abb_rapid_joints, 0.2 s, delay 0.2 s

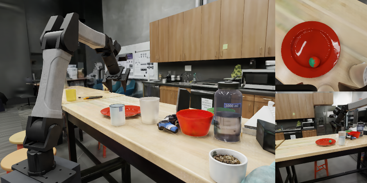R joints 10 109 101 -44 0 -2, 464 77 159, 60 10 -79, 19 -98 3, 74. Camera -258 -463 268, 86 50 -13, 50 -86 -3
MoveAbsJ [9.7,108.9,100.6,-44.0,0.2,-2.1], vmax, fine, tool0;
g_MoveTo 74.0;

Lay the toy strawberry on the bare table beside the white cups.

MoveAbsJ [10.9,121.6,110.9,-49.4,-2.4,-5.5], vmax, fine, tool0;
